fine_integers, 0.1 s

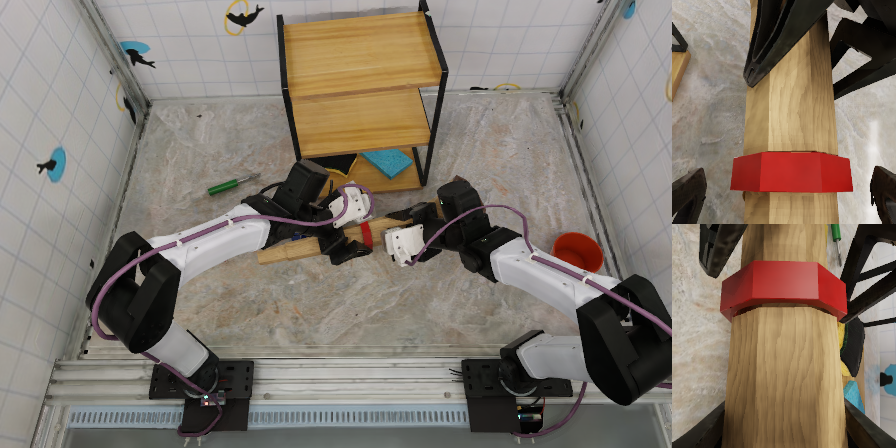R 274 -80 123, 44 68 -59, 69 16 71, 53. L 261 -12 136, 15 -73 -67, -98 -22 2, 90. Camera -179 5 951, 49 3 -87, 0 -100 -4
27417,-7999,12348,14318,23789,14196,5349,26135,-1174,13553,19389,-15382,8467,8969

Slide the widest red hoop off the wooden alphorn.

27422,-8005,12338,14323,23787,14195,4124,26199,-2129,12210,19406,-15490,7928,9098
